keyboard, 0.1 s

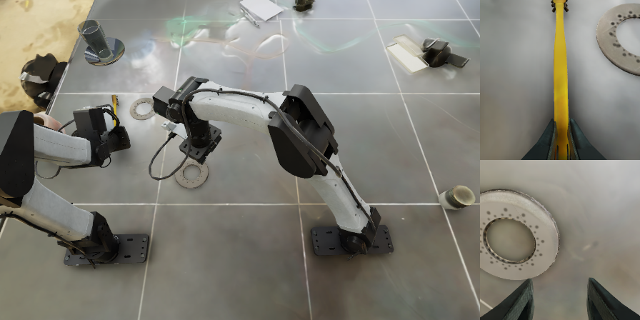R -100 653 351, 0 100 0, 54 0 84, 45. L -387 694 442, -17 72 67, 97 -1 25, 11. Camera 708, 0 89 46, 100 0 0

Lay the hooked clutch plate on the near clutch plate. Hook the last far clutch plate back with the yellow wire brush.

R> d15 r4 w3 e2 x1 L> z23
